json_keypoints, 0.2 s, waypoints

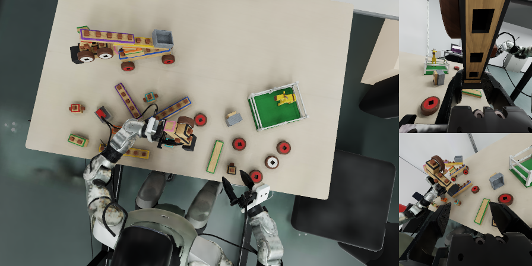R 214 -174 184, 68 65 -34, 41 -72 -56, 71. L 292 12 166, 6 -98 19, -97 -1 23, 31. Camera 268 -50 935, 7 1 -100, 25 -97 0
{"right": {"points": [132.8, -252.5, 224.8, 195.5, -141.6, 209.3, 232.9, -207.4, 158.4]}, "left": {"points": [284.7, 129.7, 143.6, 266.9, 11.8, 172.3, 316.7, 12.5, 160.5]}}

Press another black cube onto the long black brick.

{"right": {"points": [121.8, -245.3, 213.3, 192.5, -144.4, 176.4, 219.9, -221.6, 133.6]}, "left": {"points": [284.6, 129.7, 143.7, 282.1, 12.0, 168.7, 301.5, 12.3, 164.1]}}
